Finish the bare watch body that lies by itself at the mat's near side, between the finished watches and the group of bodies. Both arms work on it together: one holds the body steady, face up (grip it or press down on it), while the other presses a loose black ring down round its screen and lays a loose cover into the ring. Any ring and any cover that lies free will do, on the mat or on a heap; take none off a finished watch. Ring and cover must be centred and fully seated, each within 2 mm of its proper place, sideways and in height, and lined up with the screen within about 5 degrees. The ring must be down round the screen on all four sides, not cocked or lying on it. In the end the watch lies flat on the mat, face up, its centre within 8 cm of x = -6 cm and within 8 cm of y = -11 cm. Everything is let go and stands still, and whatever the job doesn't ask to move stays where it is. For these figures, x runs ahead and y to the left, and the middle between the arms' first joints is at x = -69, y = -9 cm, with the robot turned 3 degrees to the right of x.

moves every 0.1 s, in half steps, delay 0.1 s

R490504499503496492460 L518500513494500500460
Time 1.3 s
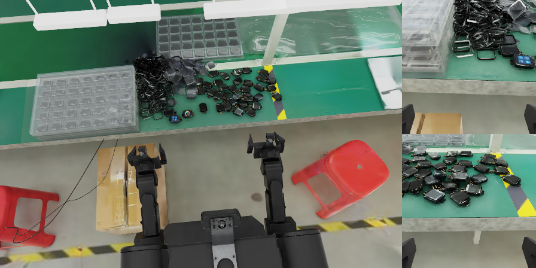C568 R559771358492534594600498509099e580784243 L439772344487535593599499514099e443785228

R479510499503492483460 L540506523487500499460
R470518496503490477460 L565498540487500496468
R466522494503488475466 L575506544486500494488
R473528493500490480481 L565508537489502494500
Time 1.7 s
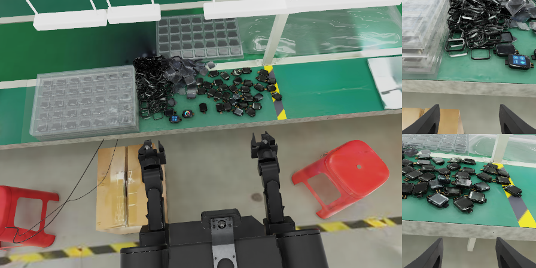C568 R555770358492529595599488512042e580784243 L446771349485541590599501516052e447785235

R475526494501490479494 L562512534484502496500
R472526494503490472500 L565512537482500496500e523494562
R470526493501490473500 L574506542486502494500e517492565
R469528494501490476500 L571504542486504500500
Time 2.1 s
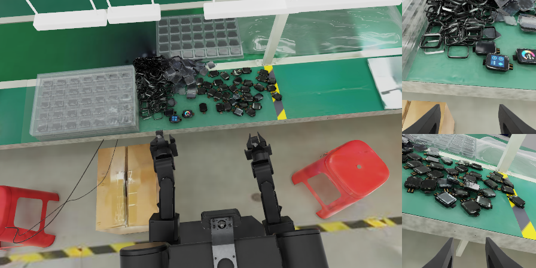C568 R550771358491526596595474516029e581784243 L455772355486550586598499517052e453785245

R470526496504490473500 L571512540482500496500
R470526496503490475500 L574510540483502494500
R470524496501490476500 L574508540484502496500e514480568
R470524496504492473500 L569512538482500499500e503476571
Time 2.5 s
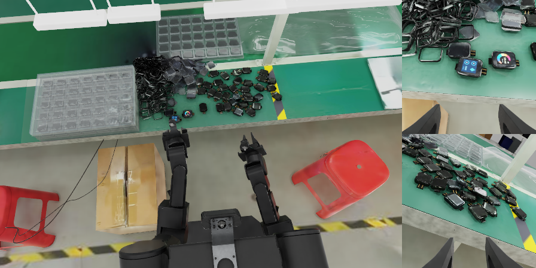C568 R544772358490522597588457519029e582784244 L468772363486559580598498519052e460782259

R472522497506492475500 L566510538483506503500
R470524499504492476500 L558510538483502500500
R470522499504492473500 L571512537480500497500
R472520497503492475500 L571508537483500497500e517466568
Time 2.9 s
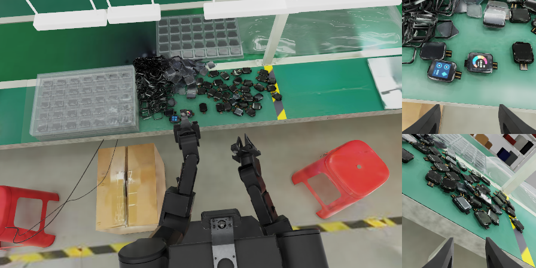C568 R538775357489519598579442520029e582784245 L479772370486567573598500519052e462778271

R475514500506492477500 L566508533486502497500e501464566
R479510504507494479500 L548512528486504503500
R480512506504494482500 L531518523484500501500
R487510504501496487500 L530514513489500500500
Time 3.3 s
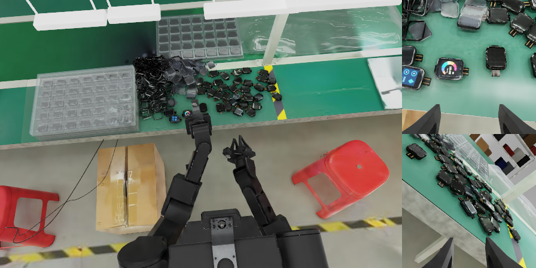C568 R533776356488517598570432520029e583784246 L489771376487572568598499519052e465772282

R490506504501498487500 L534506511492502497500e494476534
R490506504503496486500 L527506510493500499500e483474537
R490506504503496489500 L517504514496504507500
R494506506503498489500 L506510511493500504500
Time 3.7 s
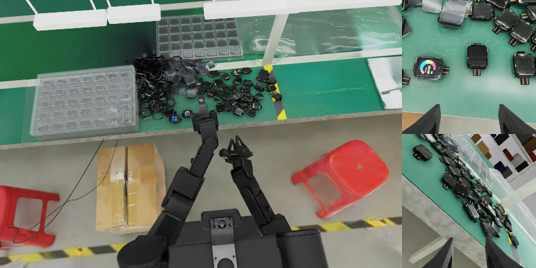C568 R531777356487516598566427520029e583784248 L496772379490576564598497519052e466767288

R496506504501498490500 L507514507490500501500
R493506504503498492500 L513508507493500501500e489478525
R494504503504498490500 L518504507e487476530
R493508504501496490500 L513502510497504506500
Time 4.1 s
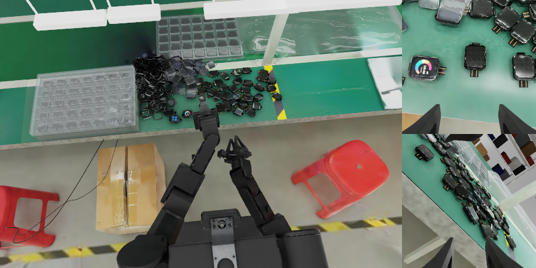C568 R529777356487514598562424519029e583784248 L498772381489578561598498520052e466764292

R496506504500498492500 L499512504493500501500
R500504506500500494500 L494514500
R500502506 L496510501
R499504504 L497508500
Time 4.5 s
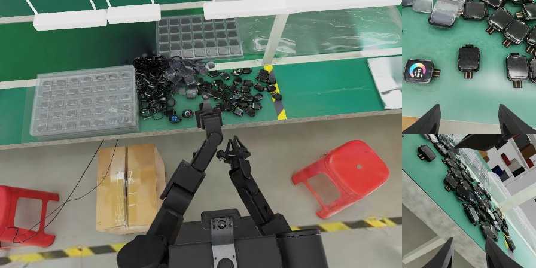C568 R529778356487514598561423519029e583784248 L500772382489579561598499519052e465762294

R499502504 L497508500
R499504504 L497504500
L497502500
hold
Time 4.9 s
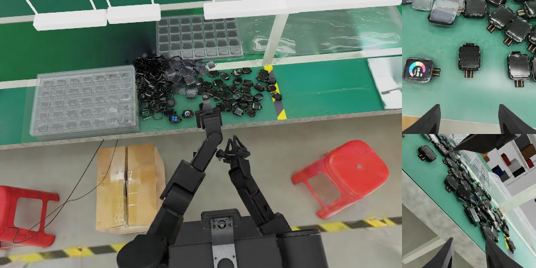C568 R528778357487514598560423519029e583784249 L499773382489579560598500519052e465762294

hold
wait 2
R490504501503498492500 L496516516501502501500
R479508501507496484500 L494528528
R465516504507494479500 L487546538499502501500
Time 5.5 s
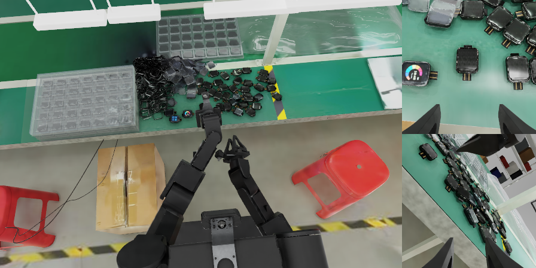C568 R528778357487514598557420519029e583783250 L500774383490579561598499518052e465762295

R460522506509494475500 L491554545497504500500e489476525
R470516504504494484500 L494540528e486476525
R466522503504496482500 L484532530500502508500
R459520504511496472500 L490540535
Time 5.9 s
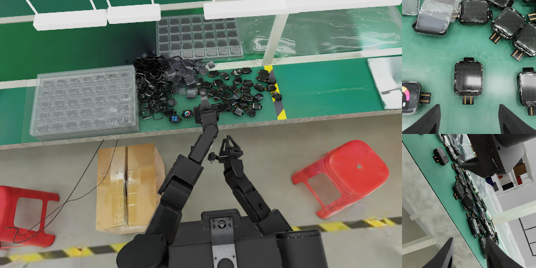C568 R522781358485509599540410514029e582783254 L498783392491579561599498516052e463758299

R466520503504496484500 L493536518
R466520503504496484500 L500528514494500500500
R458516503507496479500 L513520518e503476520
R460516503503496486500 L513514513e501476521
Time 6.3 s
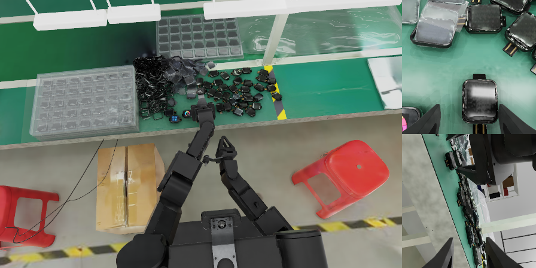C568 R517784359484505599523403508029e581783258 L494789397491579560599498517052e463755301

R465510501504498490500 L507506510501504507500
R466510500507498487500 L504510507
R463510500504498490500 L507512504
R472506500501498496500 L511506503
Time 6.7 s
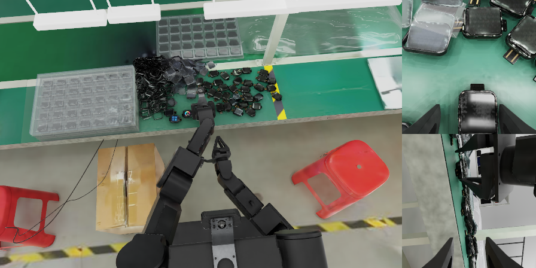C568 R512787360483502599510401504029e580782261 L494791399490579560599500516052e463752304

R475504500501498496500 L511504500
R476502501503500494500 L516502496e497490508
R472504500503498494500 L516502496e496488510
R473502499 L511502497500506506500
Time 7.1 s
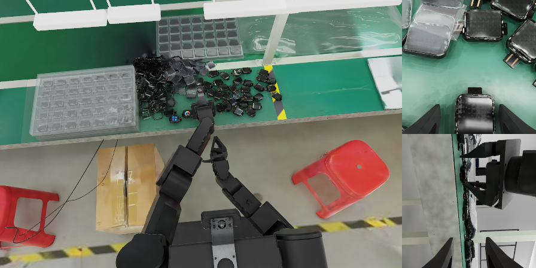C568 R510788360483501599504400502029e578782263 L495791400491579560599498517052e463750305

R479502499500500497500 L501504499
R479500499501500496500 L503506497
R476496499 L503502497
R482496499 L504502499
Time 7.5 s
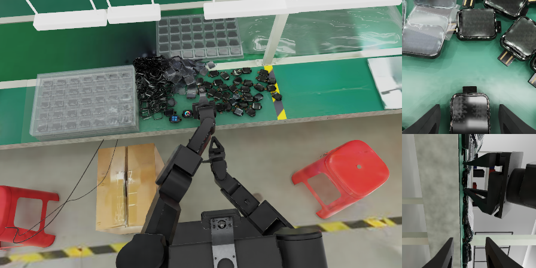C568 R508789360483500599499400500029e577782265 L496791400491579561599500515052e463750306

R486496497
R486496497
R486496497
R489496497
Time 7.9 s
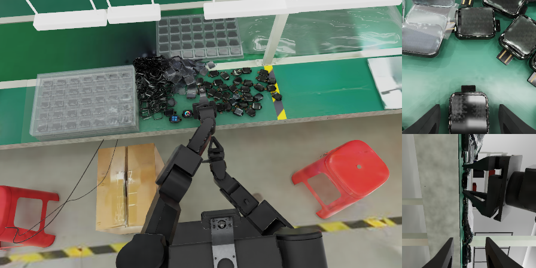C568 R507789360483500598499400500029e577782265 L496791400491579561599500515052e463750306

R494498497
hold
hold
L499500499500500500477
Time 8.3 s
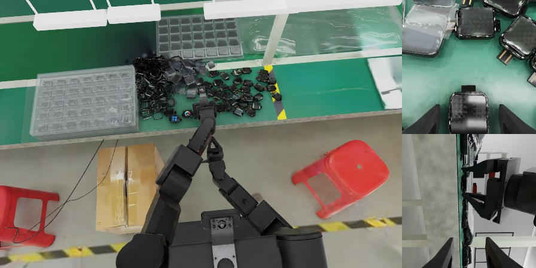C568 R506789360483500598500400500029e576782265 L496791400491579561599500515052e463750306

L499500499500500500477
L500500500500500500489
hold
hold
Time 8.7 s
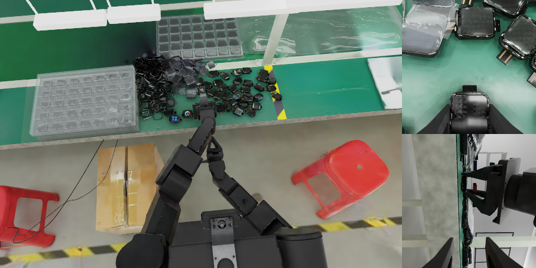C568 R506789360483500598500400500029e576782265 L496791400491579561599500515033e463750306

hold
L500498500500500500506
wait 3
L497494477
L496490453500504500500
L497494443504512501500
L500496446504512501500
L504490456506510500500
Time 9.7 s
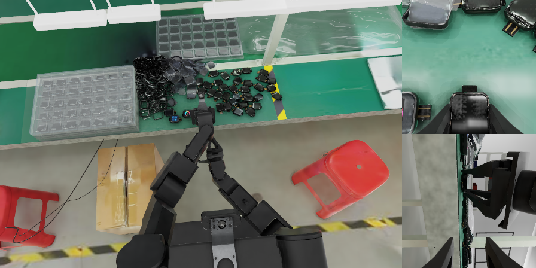C568 R506789360483500598500400500029e576782265 L494791391492580559599501512033e457755301

L509490472504508499500
L507494476503508500500e476506490
L501494479504506501500e476504493
L500496480504506501500
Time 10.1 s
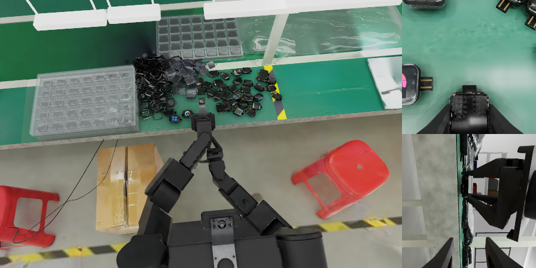C568 R506789360483500598500400500029e576782265 L495790386495580560600500507033e452759297

L503498480
L506502480500504500500
L503500489
L499502493
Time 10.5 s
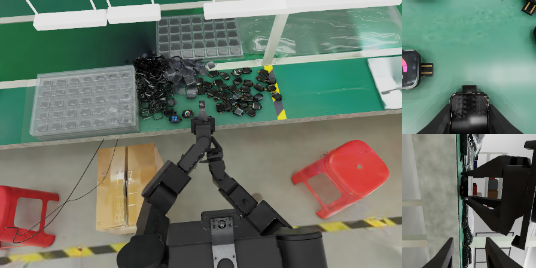C568 R506789360483500598500400500029e576782265 L495791382497580560600500505033e449760295

L499504490
L499508487
L499506490
L500504494
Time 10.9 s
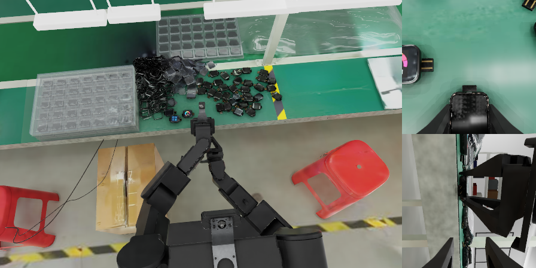C568 R506789360483500598500400500029e576782265 L495791381497580560600500504033e449761295

L499504496
L499504496
L499504496
L499504496
L499504496
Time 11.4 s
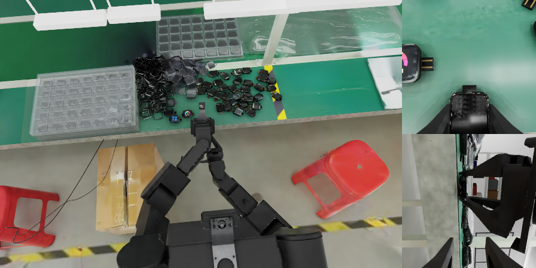C568 R506789360483500598500400500029e576782265 L495791380497579561600500504033e448761294

L500504497
L499504499
L499504499
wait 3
R501502501 L501502499501500499516
L501502499501500499516
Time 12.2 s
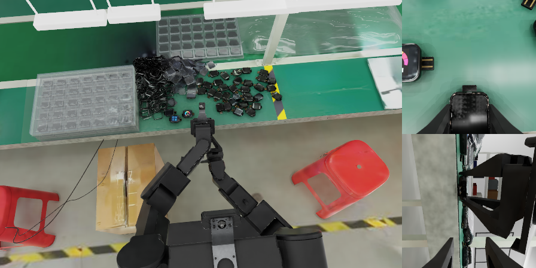C568 R506789360483500598500400500029e576782265 L495791380497579561600500504036e448761294

R503504500 L503480497500500500511
R503504500 L507462493
R489504511 L508450486
R479506518 L504440487506502497500
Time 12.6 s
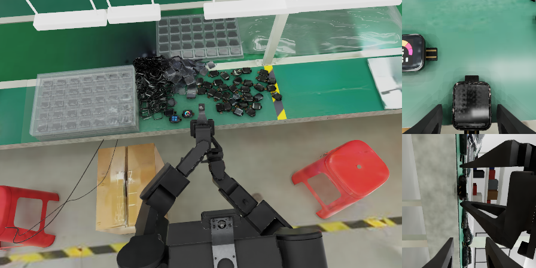C568 R506789360483500598500400500029e575782265 L495790377496581559600501505048e447761294

R472504523 L506444489506502497500
R484500518 L506458500507502499500
R490504518 L508464503507502499500
R490506518 L503464500
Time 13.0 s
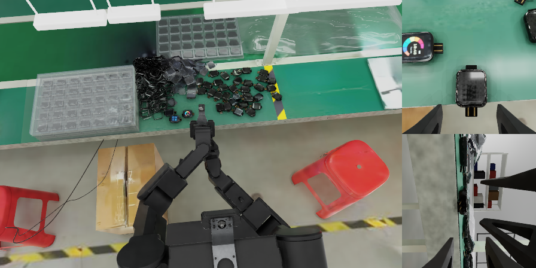C568 R502789362482501598501400501029e571782268 L495784374497580559600501504048e445761294

R483504520501500499500 L504462501e486480517
R486500517 L504464501e487480518
R489504514 L503462506
R492504514 L504460507506500497500
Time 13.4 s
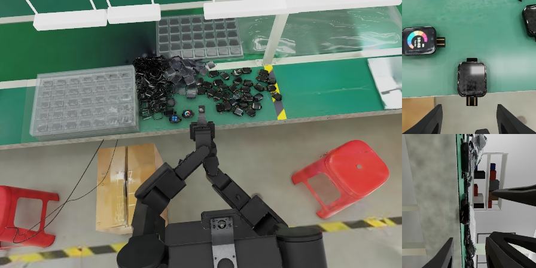C568 R499790365482500598502400501029e569782270 L495782371496581559600501505048e443760294

R487502516 L503462506507500499500
R489500514 L504464507507502499500
R494500511 L504470510507502499500
R500500508 L503472511e494482517
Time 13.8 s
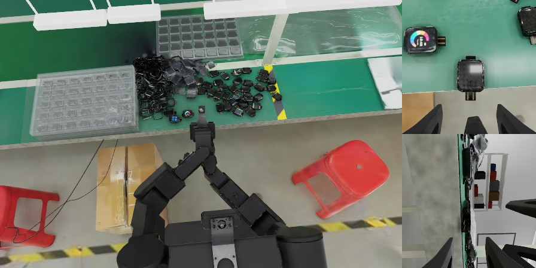C568 R497790366482500598502400501029e567782271 L495780370497581559600500504048e443760294

R501500507 L501476513e494482517
R501498507 L503474514
R501500507 L504474513
R501500507 L503476511
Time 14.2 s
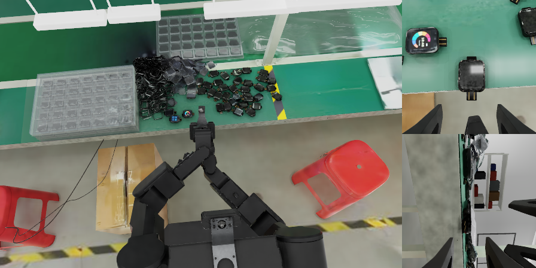C568 R497790366482500598501400501029e567782271 L495780370497580560600501505048e442758295

R500500506 L504480510
L504490504
L504496501
L503498500
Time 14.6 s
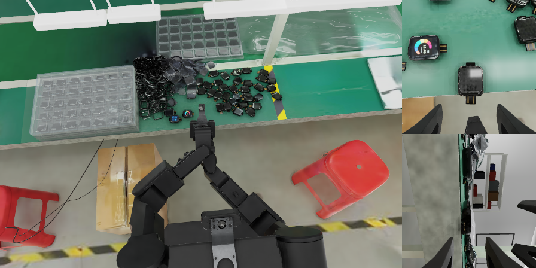C568 R497790367483500598501400500029e567781272 L495778371497579561600500504048e442757296

L503498500
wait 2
R500502508 L484500516499498499460
R500504517500500503500 L465502530499496499460
R499506521 L439502544500492503466
R499508521 L421512548499490504486
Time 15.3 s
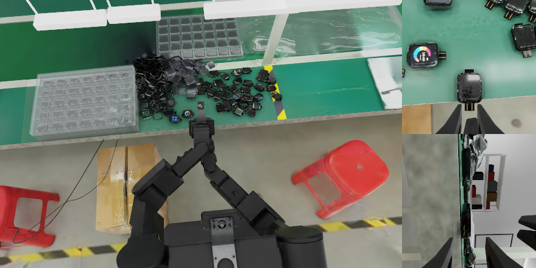C568 R497790369482499598501400499029e566781274 L494776374499579562600498503007e441756297

R501508516 L426516540497490503500
R503508514 L428514538497490503500
R504506513 L429512542497490503500
R504506513e503492517 L425510544497490503500
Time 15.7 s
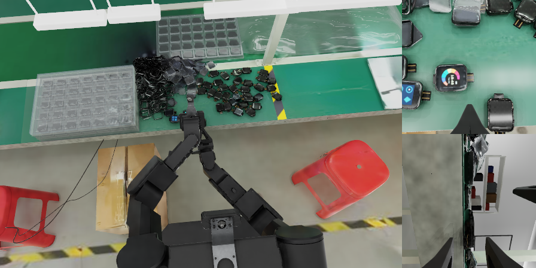C568 R495791371481499598500400499029e565780276 L483777382497579562600498507000e437754298

R507502510e507494516 L422512544497490503500
R504502504 L421516542497488503500
R510508501 L425516538496488504500
R511510500 L431516535494490503500
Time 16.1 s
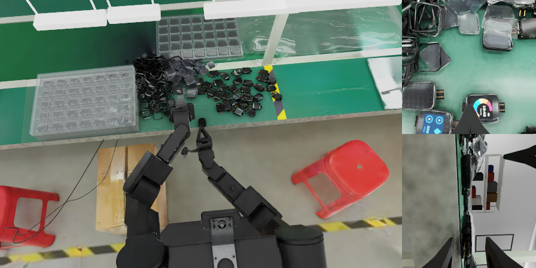C568 R494790373482499598502400499029e564779278 L472777391494579562599499511000e434751300

R511508500 L439516532496492501500
R511508500 L442516527497492503500
R508506500 L453516516497494503500
R508506500 L465522513496494501500
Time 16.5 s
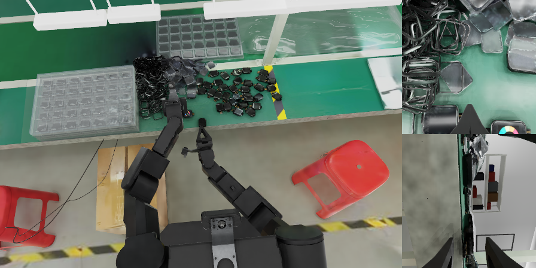C568 R495791373482499598502400499029e564779278 L465778398492579561599499514000e433747302

R507504499e511496508 L473524513
R504504499e511496508 L479524513
R499494501 L487522510
R497490506 L493518507
